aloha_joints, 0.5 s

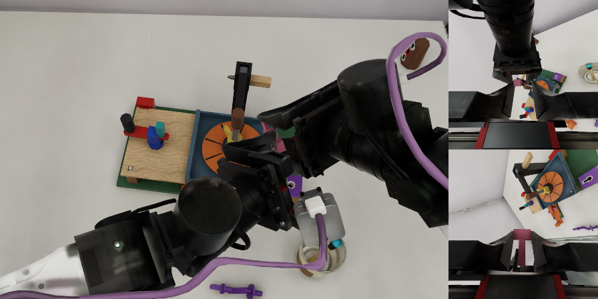R joints 36 77 90 -55 5 91, 289 -72 320, 64 38 -67, -56 -37 -74, 42. L joints -68 80 73 -5 -20 46, 244 -69 338, 66 -72 -19, -58 -34 -74, 41. Camera -12 22 863, 44 -4 -90, -1 -100 4
[-1.186, 1.389, 1.280, -0.088, -0.349, 0.795, 0.45, 0.630, 1.337, 1.570, -0.960, 0.079, 1.590, 0.46]

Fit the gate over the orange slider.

[-1.177, 1.387, 1.281, -0.050, -0.344, 0.801, 0.44, 0.626, 1.336, 1.572, -0.958, 0.072, 1.587, 0.00]
